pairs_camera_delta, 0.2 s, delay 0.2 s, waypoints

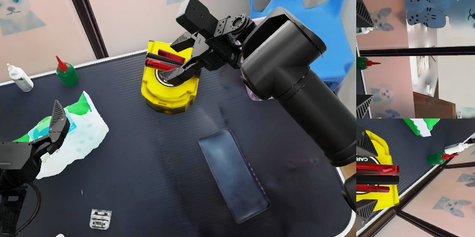R -21 -135 833, -63 9 77, 30 -89 35, 76. L -293 -41 693, -2 -81 58, 100 -2 1, 108. Camera 827, 0 -37 -93

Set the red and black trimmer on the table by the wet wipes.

R: position x=-1 y=+0 z=+1 rotation rx=-0.2 ry=+0.1 rz=+0.5 grip=-37
